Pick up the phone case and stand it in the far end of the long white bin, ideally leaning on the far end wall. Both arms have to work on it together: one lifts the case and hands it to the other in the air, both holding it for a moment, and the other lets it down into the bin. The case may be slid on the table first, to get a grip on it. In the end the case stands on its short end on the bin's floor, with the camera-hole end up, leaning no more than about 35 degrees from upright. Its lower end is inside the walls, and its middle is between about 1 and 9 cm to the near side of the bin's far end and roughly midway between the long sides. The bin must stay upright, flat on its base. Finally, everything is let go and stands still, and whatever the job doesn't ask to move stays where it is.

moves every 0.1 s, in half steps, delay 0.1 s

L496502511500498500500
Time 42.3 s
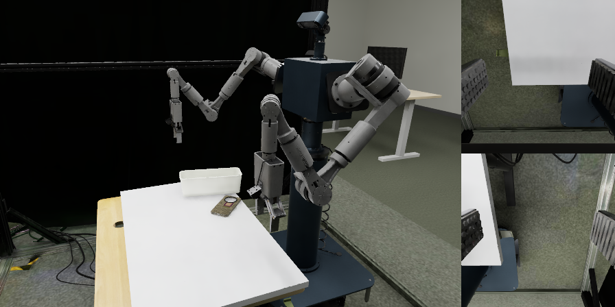C521 R436631641499600500468500595082e477600668 L528630449501600501466499594082e564608458

L490504526500496500500
L484510550501490503500
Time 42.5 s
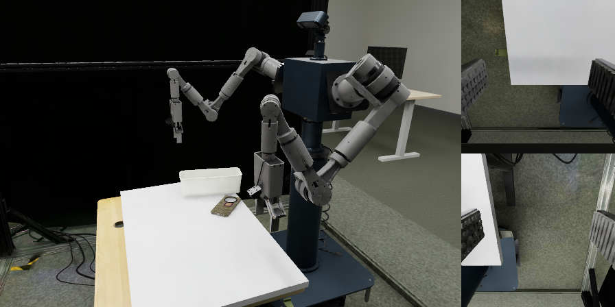C521 R436631641499600500468500595081e477600668 L527630451501600502463499593082e564609460

L477516568503486503500
L468522593503482503500e496514558
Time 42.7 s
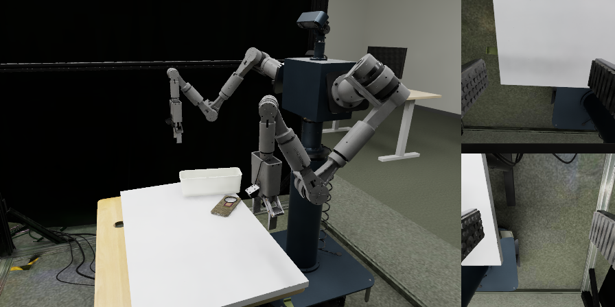C521 R436631641499600500468500595081e477600668 L525632458500600503457497590082e563610465

L463524612503478503500e499516568
L463526619503478503500
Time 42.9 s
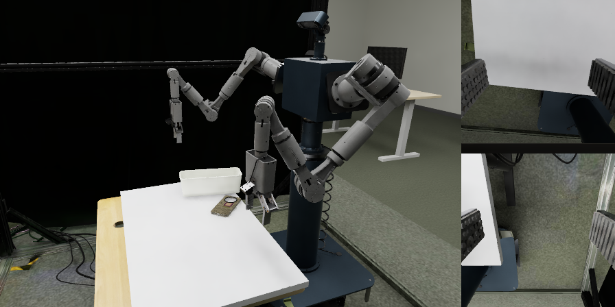C521 R436631641499600500468500595081e477600668 L520634469497600504448495585082e562611472

L462526622504476506500
L461526624504476506500
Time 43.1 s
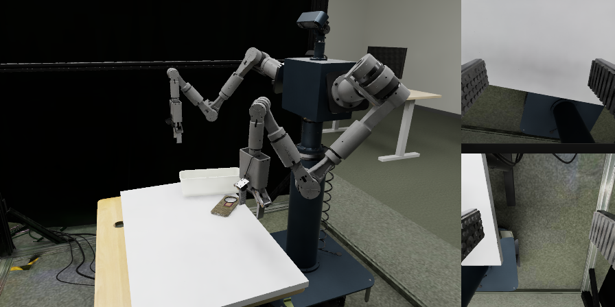C521 R436631641499600500468500595081e477600668 L516637482494600505439492579082e563613482

L463528625505476504500e509506558
L463528625505476504500e507502528
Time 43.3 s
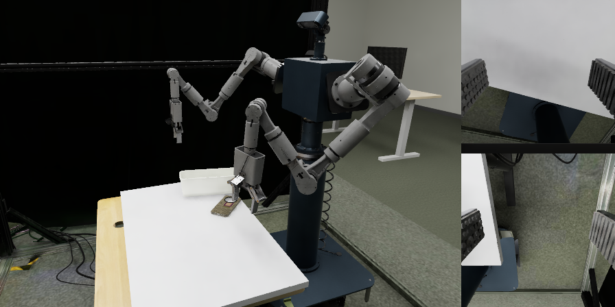C521 R436631641499600500468500595081e477600668 L511641496492599507431489571082e564614488

L464526617502478505500
L463526619502478505500
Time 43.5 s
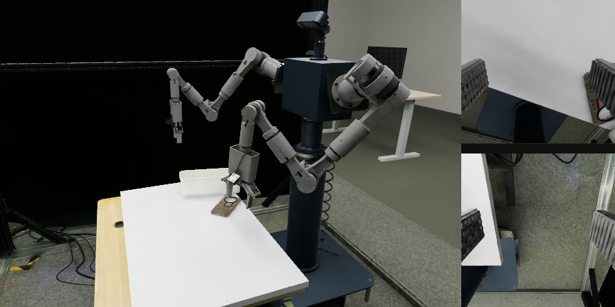C521 R436631641499600500468500595081e477600668 L507644508489599507424487563082e564614490

L465526621502476505500e478486501
L465526615501476504500e470480500
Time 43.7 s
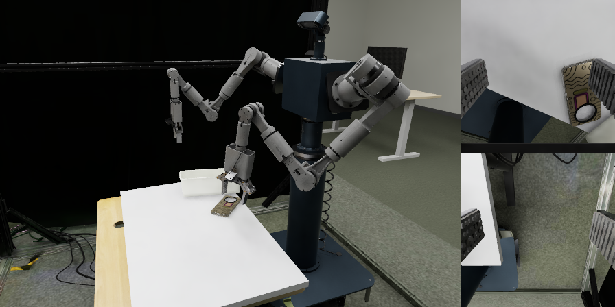C521 R436631641499600500468500595081e477600668 L504648522488599509417485554082e563613491

L465526609501478504500
L470532595501482504500
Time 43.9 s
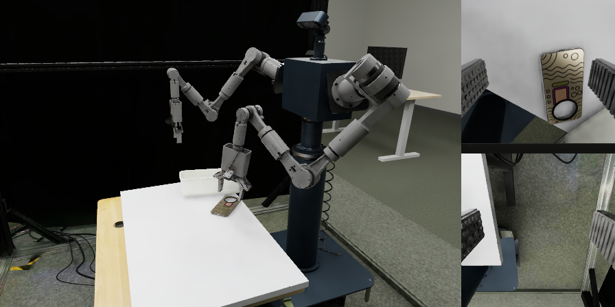C521 R436631641499600500468500595081e477600668 L499651532486599508412484545082e560611492

L475536580501486504500e473480505
L483532553499492504500e480484497
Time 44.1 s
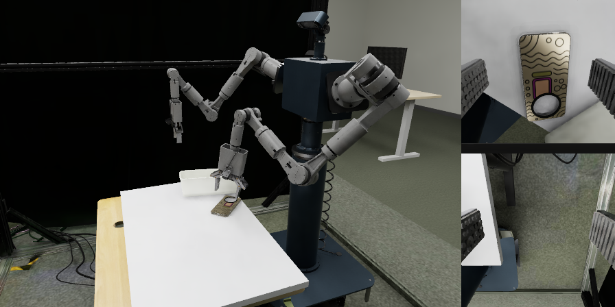C521 R436631641499600500468500595081e477600668 L497655542484598509409482538082e557609493

L489530530499496502500
L496522518
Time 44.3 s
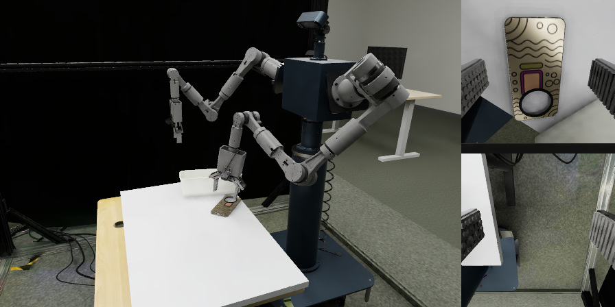C521 R436631641499600500468500595081e477600668 L495659545483598508409481536082e556608493

L500516506e486490480
L501506504e484488479
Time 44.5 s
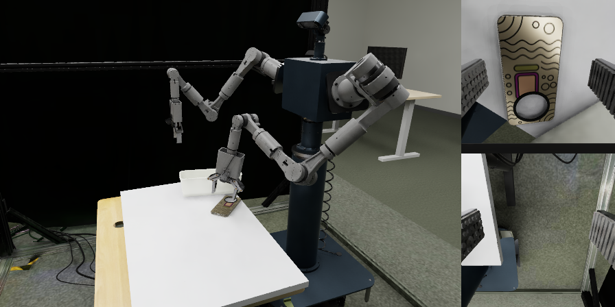C521 R436631641499600500468500595081e477600668 L495661547484598510408481536082e556608491

hold
L499498504
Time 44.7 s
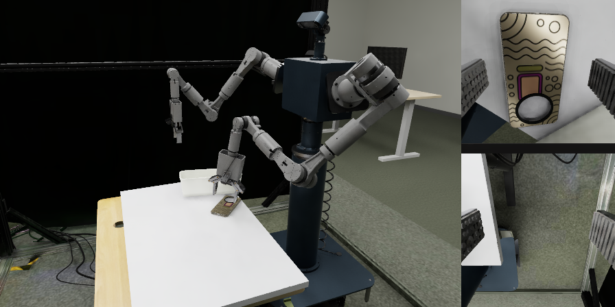C521 R436631641499600500468500595081e477600668 L495661545484598508408482535082e555608490

L498498506
L498498506
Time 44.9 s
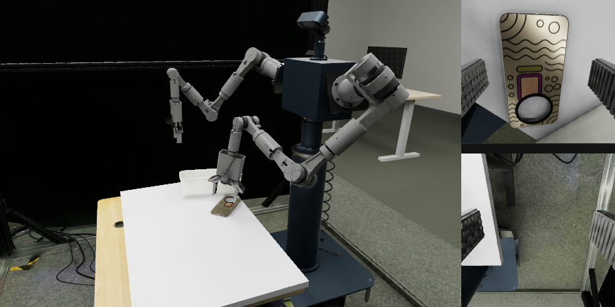C521 R436631641499600500468500595081e477600668 L495661545484598508408482536082e555607490

L499498504
hold
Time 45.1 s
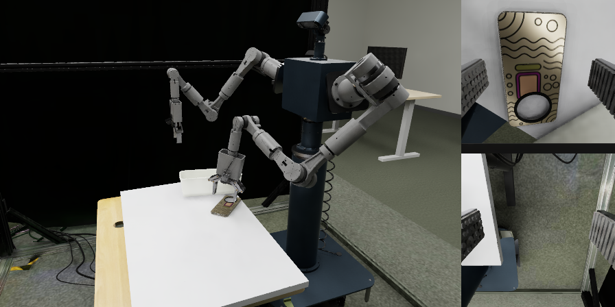C521 R436631641499600500468500595081e477600668 L495661546483598508409482536082e555607490

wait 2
L502508501
L502516501497502501500
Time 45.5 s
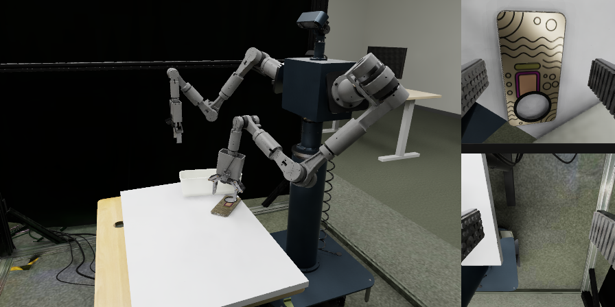C521 R436631641499600500468500595081e477600668 L495661546483598508409481536082e555607490

L501532503e492492476
L502544505500502500500e488490468
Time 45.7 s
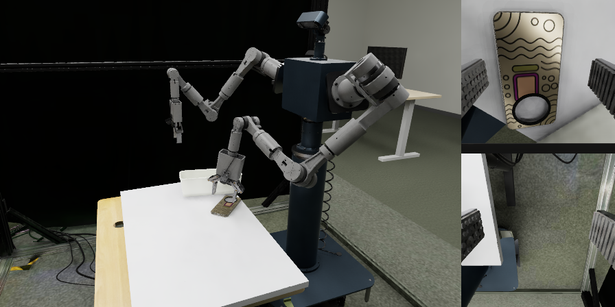C521 R436631641499600500468500595081e477600668 L495664548482598509409480537082e554607488

L499542496
L501536498
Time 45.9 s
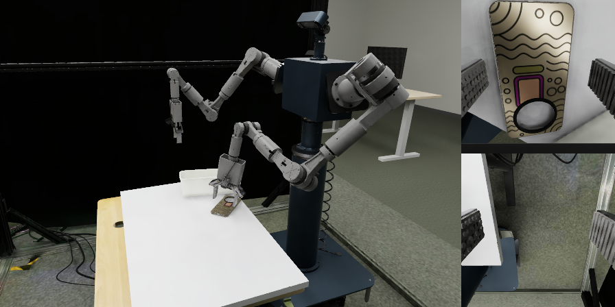C521 R436631641499600500468500595081e477600668 L494668548482598508410480538082e554607487

L502524501
L503516499e481484476
